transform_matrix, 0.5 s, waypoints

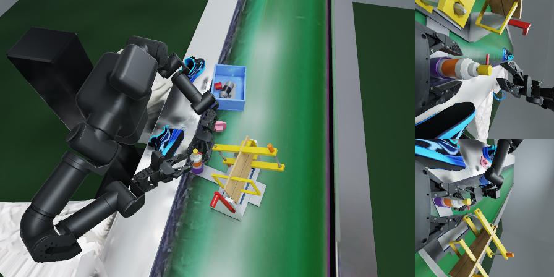R 239 -55 191, 53 75 -40, 84 -54 8, 42. L 248 2 74, -13 -93 -35, -99 14 1, 74. Camera 441 -513 1197, -13 50 -86, 97 24 -1
right matrix: 0.156 0.836 0.527 0.239 0.377 -0.543 0.750 -0.055 0.913 0.082 -0.399 0.191; gripper: 0.042
left matrix: -0.042 -0.990 -0.132 0.248 -0.345 0.139 -0.928 0.002 0.937 0.006 -0.348 0.074; gripper: 0.074

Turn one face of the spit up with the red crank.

right matrix: -0.097 0.825 0.557 0.294 0.610 -0.393 0.688 -0.147 0.787 0.407 -0.465 0.228
left matrix: 0.023 -0.991 -0.129 0.248 -0.329 0.114 -0.938 0.058 0.944 0.064 -0.323 0.104; gripper: 0.073
